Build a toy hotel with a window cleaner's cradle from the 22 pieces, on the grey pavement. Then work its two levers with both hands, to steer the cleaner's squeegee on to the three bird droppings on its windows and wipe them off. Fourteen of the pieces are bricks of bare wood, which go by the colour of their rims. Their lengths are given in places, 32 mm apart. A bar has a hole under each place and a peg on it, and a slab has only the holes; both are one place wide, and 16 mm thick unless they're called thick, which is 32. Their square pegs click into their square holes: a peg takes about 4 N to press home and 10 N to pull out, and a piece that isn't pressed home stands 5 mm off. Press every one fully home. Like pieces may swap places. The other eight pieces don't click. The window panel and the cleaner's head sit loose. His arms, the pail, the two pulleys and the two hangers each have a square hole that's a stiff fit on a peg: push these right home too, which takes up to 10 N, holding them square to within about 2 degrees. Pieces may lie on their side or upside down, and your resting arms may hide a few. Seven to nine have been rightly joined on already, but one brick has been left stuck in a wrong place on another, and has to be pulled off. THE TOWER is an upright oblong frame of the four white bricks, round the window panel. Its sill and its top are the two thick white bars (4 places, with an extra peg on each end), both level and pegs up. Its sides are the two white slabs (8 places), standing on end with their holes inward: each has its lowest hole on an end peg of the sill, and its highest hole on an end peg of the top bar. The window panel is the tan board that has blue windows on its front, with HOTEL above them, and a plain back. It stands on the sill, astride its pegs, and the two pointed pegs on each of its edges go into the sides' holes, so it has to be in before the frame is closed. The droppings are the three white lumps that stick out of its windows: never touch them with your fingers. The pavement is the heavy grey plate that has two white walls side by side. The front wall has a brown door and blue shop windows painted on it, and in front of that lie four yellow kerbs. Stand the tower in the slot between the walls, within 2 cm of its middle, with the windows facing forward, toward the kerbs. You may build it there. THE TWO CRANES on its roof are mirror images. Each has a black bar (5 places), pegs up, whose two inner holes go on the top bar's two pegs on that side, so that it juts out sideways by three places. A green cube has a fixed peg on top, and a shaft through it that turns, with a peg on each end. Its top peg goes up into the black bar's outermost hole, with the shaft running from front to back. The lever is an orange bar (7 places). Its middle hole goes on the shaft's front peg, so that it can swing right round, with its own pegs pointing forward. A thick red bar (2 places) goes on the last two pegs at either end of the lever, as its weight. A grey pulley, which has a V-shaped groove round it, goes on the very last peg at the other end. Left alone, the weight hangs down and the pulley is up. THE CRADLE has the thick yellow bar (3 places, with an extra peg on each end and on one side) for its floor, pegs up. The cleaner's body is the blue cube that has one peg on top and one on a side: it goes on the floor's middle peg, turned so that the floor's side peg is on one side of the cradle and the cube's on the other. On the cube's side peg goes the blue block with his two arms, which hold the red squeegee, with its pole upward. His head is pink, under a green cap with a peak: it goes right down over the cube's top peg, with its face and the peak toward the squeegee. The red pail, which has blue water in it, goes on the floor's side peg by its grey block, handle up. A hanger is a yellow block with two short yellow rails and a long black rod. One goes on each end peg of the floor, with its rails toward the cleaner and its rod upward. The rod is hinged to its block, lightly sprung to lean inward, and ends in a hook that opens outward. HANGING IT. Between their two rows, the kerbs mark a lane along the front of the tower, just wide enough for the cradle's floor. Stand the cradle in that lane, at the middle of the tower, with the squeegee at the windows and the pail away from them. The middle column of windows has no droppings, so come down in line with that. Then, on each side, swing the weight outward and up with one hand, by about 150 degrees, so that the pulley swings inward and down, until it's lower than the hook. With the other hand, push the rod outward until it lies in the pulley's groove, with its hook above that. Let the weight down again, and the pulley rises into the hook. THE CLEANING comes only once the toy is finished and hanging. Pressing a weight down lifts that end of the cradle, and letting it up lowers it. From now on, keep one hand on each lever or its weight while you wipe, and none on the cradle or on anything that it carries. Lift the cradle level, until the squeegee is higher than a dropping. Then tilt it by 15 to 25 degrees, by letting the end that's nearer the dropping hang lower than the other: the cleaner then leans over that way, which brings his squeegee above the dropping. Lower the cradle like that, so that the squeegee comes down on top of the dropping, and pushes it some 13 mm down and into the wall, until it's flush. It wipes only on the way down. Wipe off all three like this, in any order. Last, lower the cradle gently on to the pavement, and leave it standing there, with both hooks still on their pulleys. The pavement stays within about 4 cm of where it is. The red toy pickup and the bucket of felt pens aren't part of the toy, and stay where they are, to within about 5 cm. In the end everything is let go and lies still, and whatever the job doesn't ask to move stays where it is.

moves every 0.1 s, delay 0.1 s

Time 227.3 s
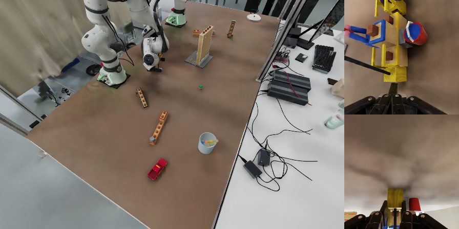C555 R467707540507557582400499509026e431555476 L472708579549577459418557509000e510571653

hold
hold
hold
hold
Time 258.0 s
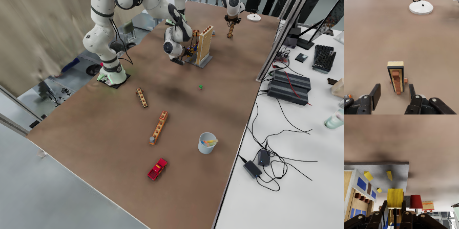C555 R532695543545558568417499555026e442563478 L635673628532571563589500455050e554567672

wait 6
R505503498501500499490 L503506507
R510506497503500497490 L506513513
R515509495504500496490 L510521520
R519513493505500495490 L512526523500500500500
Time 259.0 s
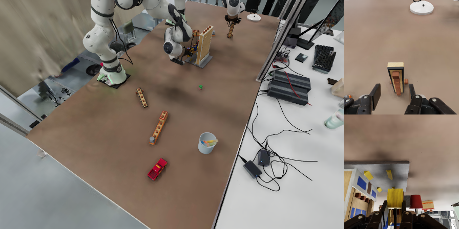C555 R533695543545556569417499555026e443564477 L635674630531571564590501456050e554567672

R518515494504500496490 L513523518
R517518494503500496490 L513522515
R516519494502499497490 L513519512499502497500
R513517496501499497490 L511515508499502497500
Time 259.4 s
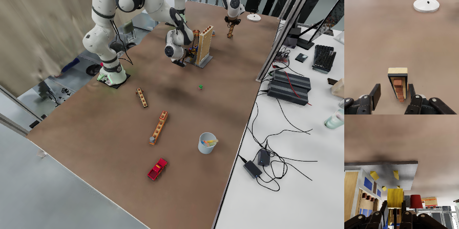C555 R537697541547553571417498556026e445566475 L637680635528572564590503457050e556568673

R513517495500499497490 L511513506499502497500
R512517495500499497490 L511511505500502497500
R511516496 L511510504500503496500
R510517496 L510509503500503496500
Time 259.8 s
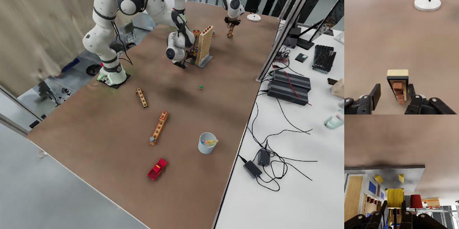C555 R539699540547552571417498556026e447568474 L638681637528572564590503457050e557568673

R508518497 L509508502500503497500
R507517498 L509507502499502497500
R506518498 L509506501499502497500
R506518499 L509506501499502497500
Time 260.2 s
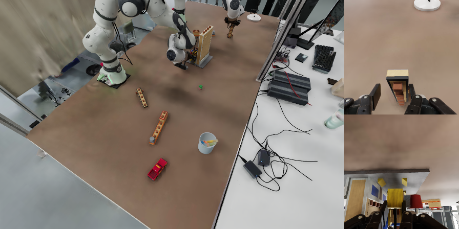C555 R540700539548552571418498557026e448570474 L638682637529572564590502457050e557568673

R505516499 L507506502500502497500
R505514499 L504504501
R504512499 L502502500
R504511499
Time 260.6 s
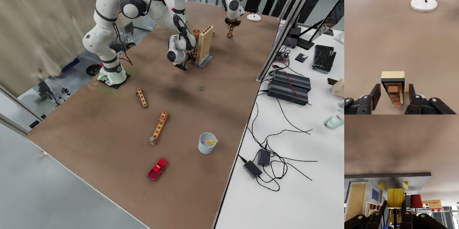C555 R540702539547552571418498556026e450571473 L640684637532571563589500455050e557568673

R504511499
R504511499
R503510499
R502508500
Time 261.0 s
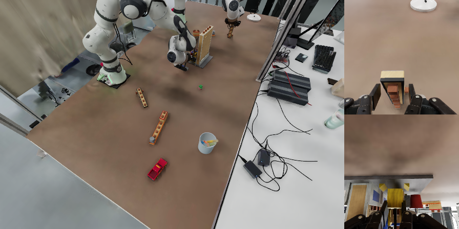C555 R541704539548551571417500556026e450572473 L640684637532571563589500455050e557568673

R502504501
hold
hold
hold
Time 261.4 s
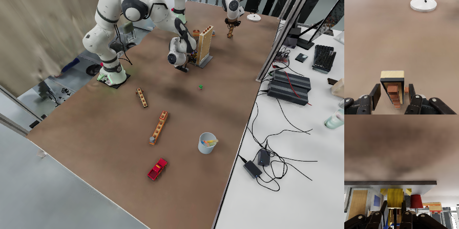C555 R541705539548551572417500555026e452574472 L640684637532571563589500455050e557568673

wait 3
R498499499
R498499499
R498499499
R498499499
R498499499
R498499499
R499500500500500500514 L499500501500500500460
R500500501500500500509 L499500501500500500460
R500500500500500500509 L499500501500500500460
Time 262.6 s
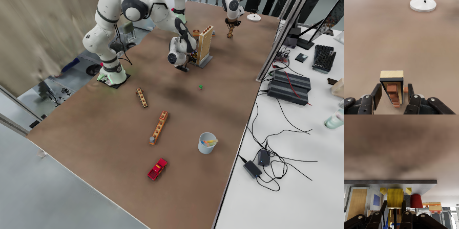C555 R542705539548551572417500555029e452574473 L640683637532571563589500455041e557568673

L499500501500500500465
R498498496 L499500501500500500469
R495496492 L499500501500500500469
R491492486 L499500501500500500469
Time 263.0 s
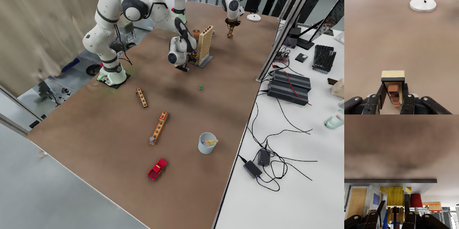C555 R542704539548551572417501555035e451573473 L640683637532571563589500455031e557568673

R486488481
R481483475
R478479471
R481478465495498502510
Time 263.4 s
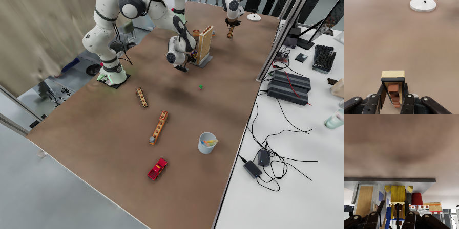C555 R539702534548552570417502555035e448569472 L640683637532571563589500455031e557568673

R485479461489497504510
R492481461482497505507
R498484463478497506500
R500487465476496506500
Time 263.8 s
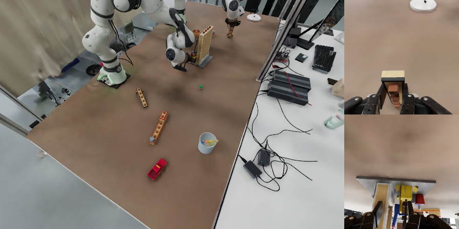C555 R538697521545564563415508552045e441563473 L640683637532571563589500455031e557568673

R501490467475496506500
R502493466475496506500
R503495465475496507500
R502496464476496507500
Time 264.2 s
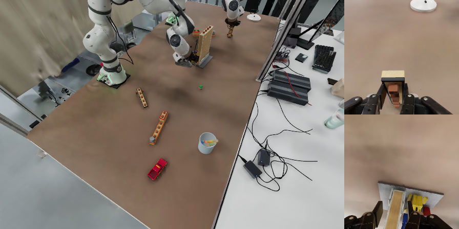C555 R540693512539579547412517545045e437559478 L640683637532571563589500455031e557568673

R502497464476496508500
R501499464476496508500
R500501464476496509500
R500506464476495509500
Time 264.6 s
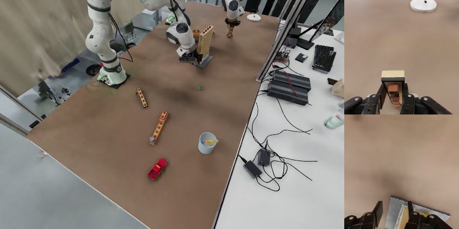C555 R544690501532591526409522535045e435557483 L640683637532571563589500455031e557568673

R500511465477495510500
R501516464477494512500
R504519463477494513500
R508523462476494513500
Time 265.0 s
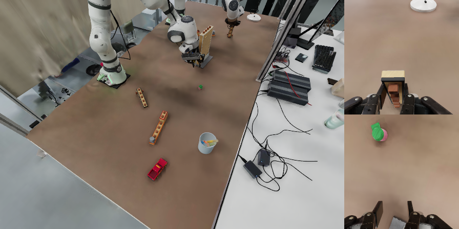C555 R544690489523597502405522523045e435558490 L640683637532571563589500455031e557568673

R511526461476494514500
R512528460475494514500
R513528460475494514500
R512524469481495511500
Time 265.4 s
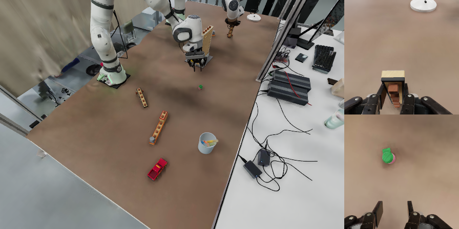C555 R545693480515598484402517514045e438561495 L640683637532571563589500455031e557568673

R511522472483496511500
R509520472484496510500
R508518472484496510500
R507517477486497508500
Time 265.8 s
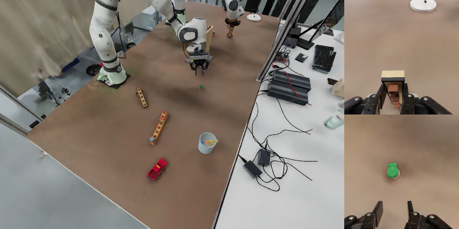C555 R548696472507594468401510507045e444567500 L640683637532571563589500455031e557568673

R506516480488497508500
R505516482489497507500
R504515482489497507500
R503514482490498507500
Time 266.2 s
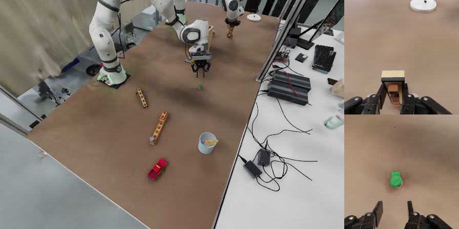C555 R549698469505591460400507504045e447571503 L640683637532571563589500455031e557568673

R503514483490498507500
R503514483490498507500
R503514485491498506500
R502513489493498505500
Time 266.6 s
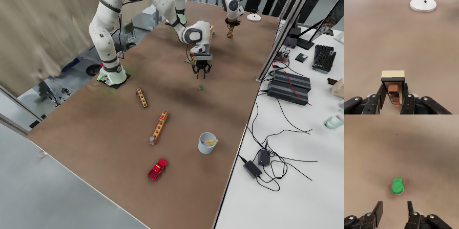C555 R550698466502589454400503502045e448574504 L640683637532571563589500455031e557568673

R501512491495499504500
R499511492496499504500
R499510492496499504500
R498510492496499504500
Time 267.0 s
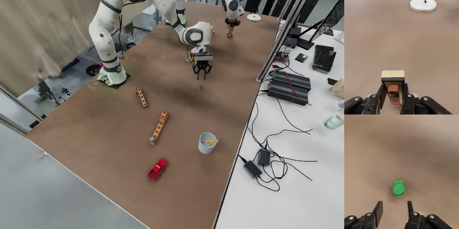C555 R551699465502588453400503501045e449575505 L640683637532571563589500455031e557568673

R499510494497499503500
R500508496
R501505498
hold
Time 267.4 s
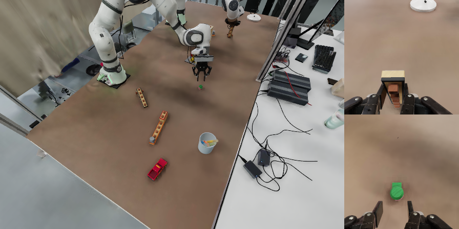C555 R550702464500587450400500500045e451577506 L640683637532571563589500455031e557568673

hold
R500498499
R499498499
R498499500
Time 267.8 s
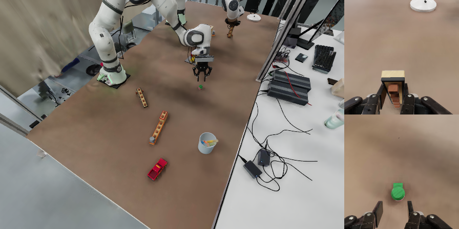C555 R551702463500586449400500500045e451578506 L640683637532571563589500455031e557568673

R498499501
R498499502
R498499502
R498499502
R498499502
R498509497
R497518491
R497525488
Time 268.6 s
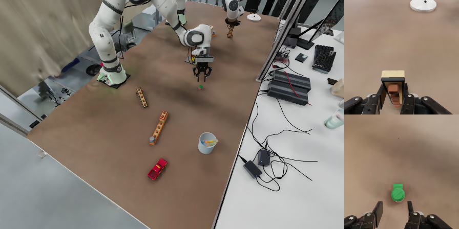C555 R550702463499586450400500501045e452578505 L640683637532571563589500455031e557568673

R499529485
R502528488
R503524491
R504517495
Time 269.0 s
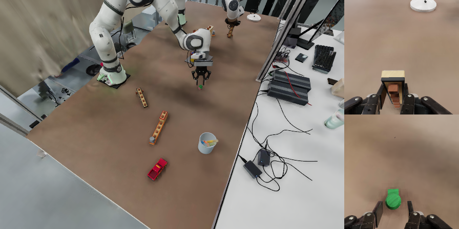C555 R549708459498586450400499502045e453580504 L640683637532571563589500455031e557568673

R505511498
R506508500
R506507500
R505506500501500499460
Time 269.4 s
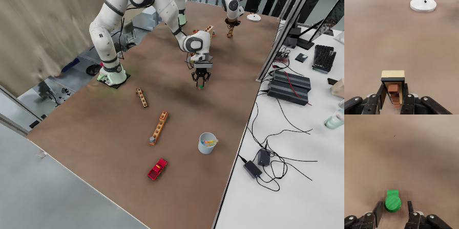C555 R549710458499586450400499501045e454581504 L640683637532571563589500455031e557568673

R503505499501500499460
R503504500501500500460
R502502501501500500468
R501502501501500500472
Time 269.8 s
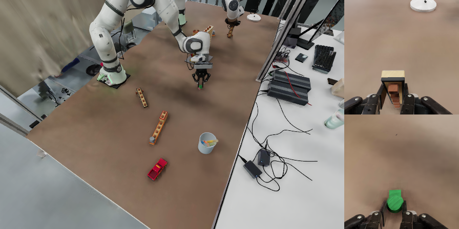C555 R550711458500586450400500501028e455582504 L640683637532571563589500455031e557568673

R500501501501500500472
R500501501501500501472
hold
hold
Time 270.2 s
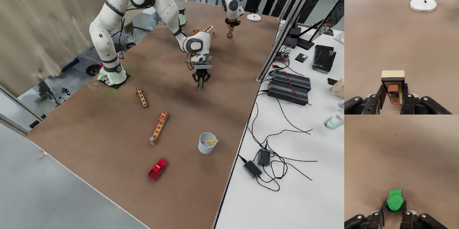C555 R550711458500587451400500501028e455582504 L640683637532571563589500455031e557568673

R499502501
R499502501
R499502501
R499502501
R499489501
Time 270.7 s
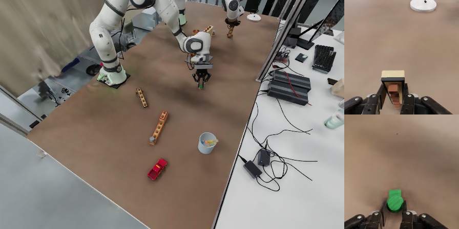C555 R550711458500587451400500501028e455582504 L640683637532571563589500455031e557568673

R498476502
R491468515499496500490
R483460529499492500490
R475459539499490500490
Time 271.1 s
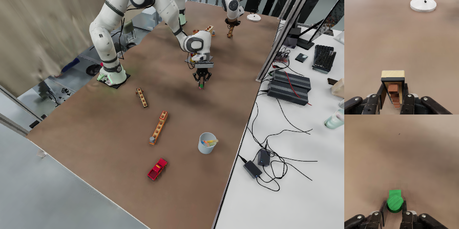C555 R552708461501587451400500498028e453580505 L640683637532571563589500455031e557568673

R467462543499488500490
R463466541499487500490
R467473528499490500490
R468475526499490499490
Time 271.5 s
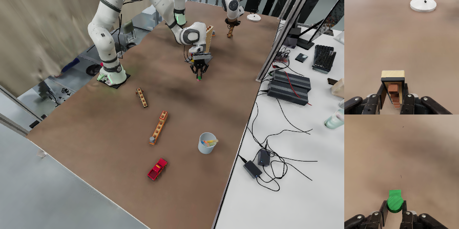C555 R547702474505587451401499487028e447574509 L640683637532571563589500455031e557568673

R469476527499490498490
R469475532499489498490e464465494
R472477527500491498490e468469492
R471477529500491497490
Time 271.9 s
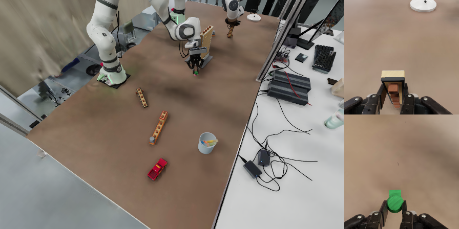C555 R540698485510587452403497475028e439568511 L640683637532571563589499455031e557568673

R470477531501491497490
R468477536501490497490
R471479530501492497490
R471479531501491497490
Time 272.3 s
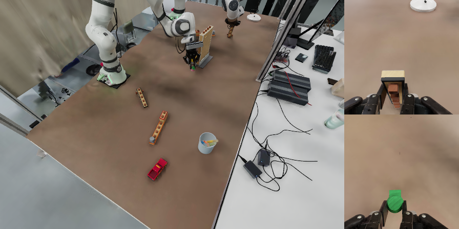C555 R535694496515587453406498466028e433563511 L640683637532571563589499455031e557568673

R470479532501490497490
R469479535501489497490
R472481529501492497490
R471481530501492497490
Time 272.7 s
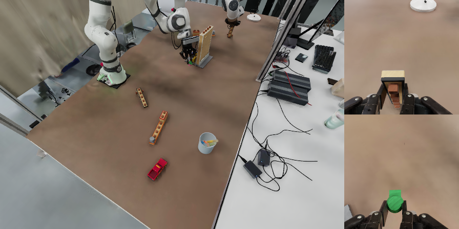C555 R530692505520587455410498457028e428559511 L640683637532571563589499455031e557568673

R471480530501491498490
R469479534501490498490
R472481526500492498490
R480482528500491498490
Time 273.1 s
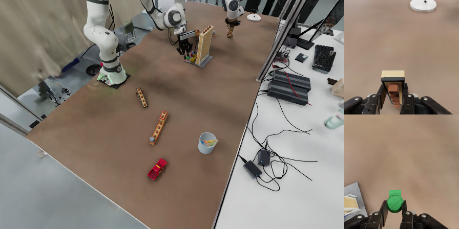C555 R525689516524587458415499448028e423556510 L640683637532571563589499455031e557568673

R487484531500490498490
R493485536500488498490
R496486526499490498490
R505487527499490498490
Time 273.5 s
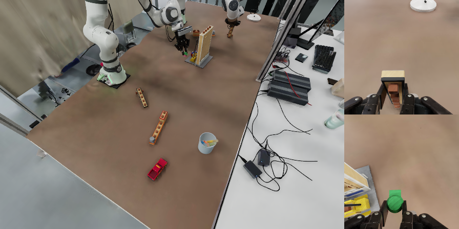C555 R523687528528588461420500440028e421555510 L640683637532571563589499455031e557568673

R514489527498489498490
R521491532498488498490
R519494527498490498490
R521497529498490499490
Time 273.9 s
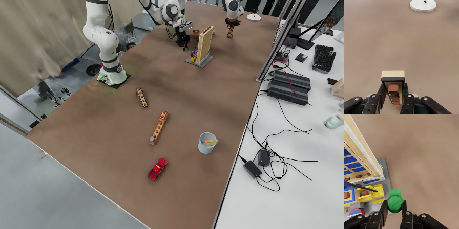C555 R526684539534587465428500431028e421556513 L640683637532571563589499455031e557568673

R522499532499489499490
R525498537499488499490
R521498530500490499490
R525499529500490499490e515513508
